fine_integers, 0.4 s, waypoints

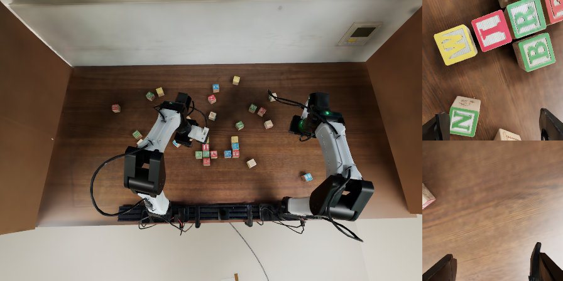R 331 -318 130, 23 -8 -97, -30 -95 1, 55. L 311 137 81, -11 -22 -97, -95 30 4, 62. Camera 38 53 933, 30 0 -95, -1 -100 0
33124,-31762,12986,30412,-4699,3658,5475,31105,13682,8081,17291,-23474,1649,6244

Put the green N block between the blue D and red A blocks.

33138,-31761,12979,30410,-4672,3657,5506,34647,15126,8733,14462,-25157,1697,6302
